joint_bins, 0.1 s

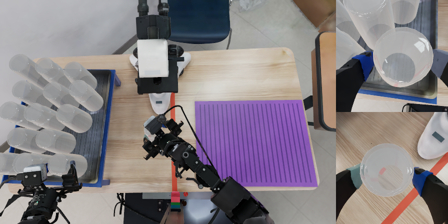R joints 16 9 -48 91 17 -4 -38, 295 72 128, 51 51 -70, 70 -71 -1, 60. L joints 50 -15 -51 124 -46 -22 35, 176 335 226, 80 8 -59, 10 -100 -1, 67. Camera 141 -13 868, 29 4 -96, 0 -100 -5

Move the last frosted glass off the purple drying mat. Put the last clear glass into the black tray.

129 129 126 127 130 126 129 116 128 128 128 128 128 128 128 128
